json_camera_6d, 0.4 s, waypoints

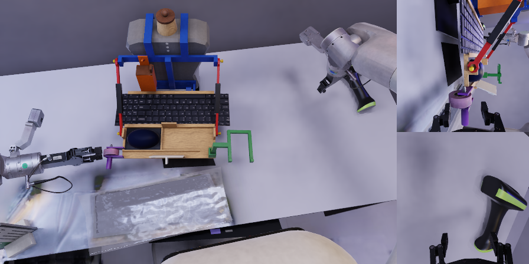R 435 -161 878, 37 13 92, 78 -58 -23, 69. L -288 62 771, 92 -13 38, 31 -37 -88, 51. Camera 848, 0 -39 -92
{"right": {"position": [0.435, -0.161, 0.878], "rotation": [-0.500, -0.806, 0.317, 0.783, -0.577, -0.233], "gripper": 0.069}, "left": {"position": [-0.288, 0.062, 0.771], "rotation": [-0.255, -0.921, 0.293, 0.309, -0.365, -0.878], "gripper": 0.051}}

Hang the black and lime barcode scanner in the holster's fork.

{"right": {"position": [0.531, -0.169, 0.921], "rotation": [-0.269, -0.920, 0.283, 0.830, -0.371, -0.416], "gripper": 0.070}, "left": {"position": [-0.288, 0.062, 0.771], "rotation": [-0.255, -0.921, 0.294, 0.309, -0.366, -0.878], "gripper": 0.051}}
